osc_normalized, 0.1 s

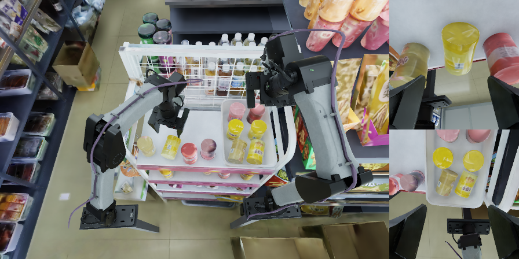R 275 -252 324, 47 1 -88, 0 -100 -1, 87. L 298 74 120, -2 -3 -100, -33 -94 4, 87. Camera -101 -22 896, 46 -1 -89, -5 -100 -1

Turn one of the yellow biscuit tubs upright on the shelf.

[0.000, 0.000, 0.000, 0.000, 0.000, 0.000, -1.00, 0.003, -0.006, -0.002, -0.001, 0.003, -0.004, -1.00]
